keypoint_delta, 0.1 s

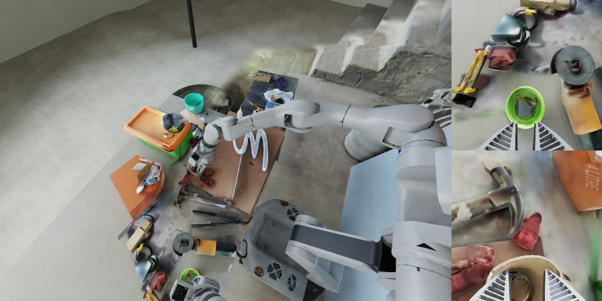R -167 919 448, -38 92 -10, -76 -26 59, 35. L -108 787 -60, -32 94 13, 37 0 93, 18. Camera 1007, 0 85 52, 100 0 0

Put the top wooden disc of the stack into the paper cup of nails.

R501477500505503495495499504 L500500500502500504499501496
